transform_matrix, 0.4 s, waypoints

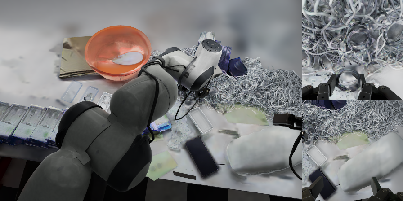R 399 -360 345, 33 -6 -94, -17 -99 0, 88. L 629 -105 62, 0 1 -100, -27 -96 -1, 48. Camera 152 30 898, 46 6 -89, 12 -99 0
right matrix: 0.928 -0.172 0.331 0.399 -0.163 -0.985 -0.055 -0.360 0.336 -0.003 -0.942 0.345; gripper: 0.088
left matrix: 0.963 -0.270 0.001 0.629 -0.270 -0.963 0.010 -0.105 -0.002 -0.010 -1.000 0.062; gripper: 0.048

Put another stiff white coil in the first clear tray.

right matrix: 0.928 -0.172 0.331 0.399 -0.163 -0.985 -0.056 -0.361 0.335 -0.002 -0.942 0.345; gripper: 0.087
left matrix: 0.960 -0.281 -0.002 0.622 -0.281 -0.960 0.005 -0.102 -0.004 -0.005 -1.000 0.066; gripper: 0.026
